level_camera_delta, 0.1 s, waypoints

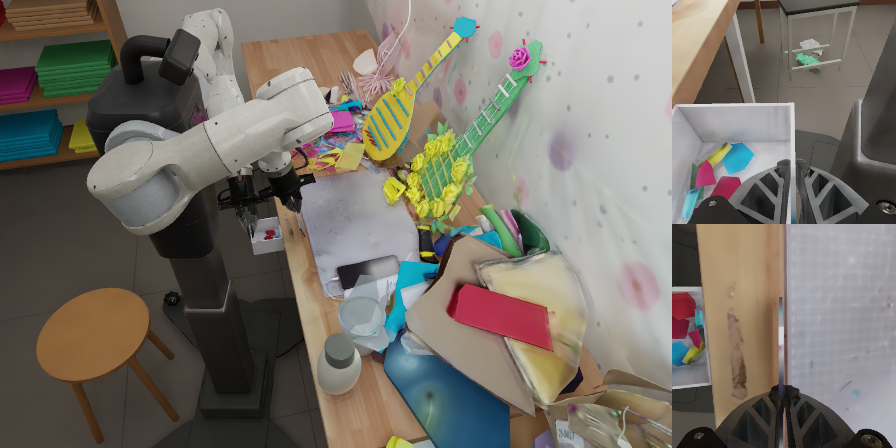R -108 880 914, 22 97 5, 95 -23 21, 2. L -242 966 918, 18 61 -77, -97 0 -23, 3. Camera 945, 0 71 70, 100 0 0

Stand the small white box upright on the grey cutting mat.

R513499500501500496498 L500500500501500501497
